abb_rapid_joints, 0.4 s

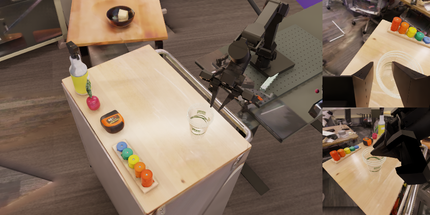R joints 25 108 98 -28 1 -7, 495 223 174, 72 31 -62, 47 -88 11, 25. Camera 984 669 920, -34 -55 -76, -85 52 0
MoveAbsJ [24.5,108.0,98.0,-28.3,1.0,-7.3], vmax, fine, tool0;
g_MoveTo 25.3;

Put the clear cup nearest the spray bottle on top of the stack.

MoveAbsJ [24.0,99.5,97.5,-36.3,0.6,-7.6], vmax, fine, tool0;
g_MoveTo 26.0;
